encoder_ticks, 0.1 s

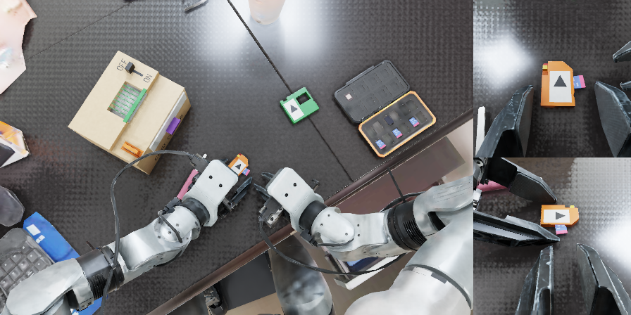R joints -42 -65 111 -16 56 -34 -38, 224 -116 23, 73 42 -53, 49 -87 -1, 17. L joints -58 34 -95 0 -63 2 17, 258 -79 9, 41 -74 -54, -87 -49 0, 46. Camera 142 -47 720, 19 -6 -98, -35 -94 -1
1565,1308,3310,1864,2684,1657,1612,17,1386,2434,965,2051,1331,2075,2245,46

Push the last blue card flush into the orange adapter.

1565,1308,3310,1864,2684,1657,1612,16,1386,2435,966,2054,1330,2074,2241,47
